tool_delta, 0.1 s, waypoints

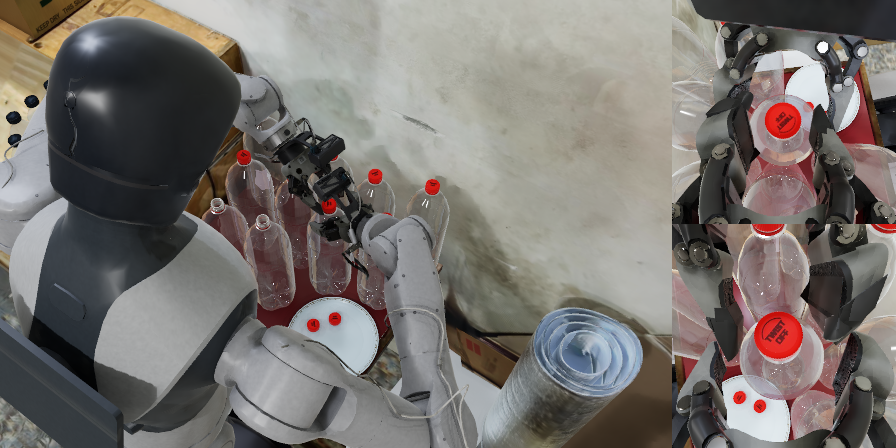R -11 1061 755, -53 53 66, 78 -1 63, 94. L -16 1027 758, 60 59 -54, -67 0 -74, 43. Camera 1356, 0 82 57, 100 0 0

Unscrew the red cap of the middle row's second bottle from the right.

R492499510500500500501 L500500500500500500501
